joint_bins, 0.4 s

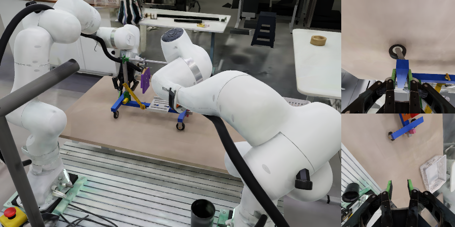R joints 15 -56 41 -149 9 113 -25, 234 -137 230, 42 -15 -89, 83 -32 45, 38. L joints -9 15 -4 -110 -6 96 -9, 451 273 64, -50 -1 -86, 2 -100 0, 23. Camera -731 -326 829, 80 24 -55, 29 -96 0

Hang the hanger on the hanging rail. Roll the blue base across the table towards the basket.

128 128 131 125 128 130 129 118 128 128 128 128 128 128 128 0
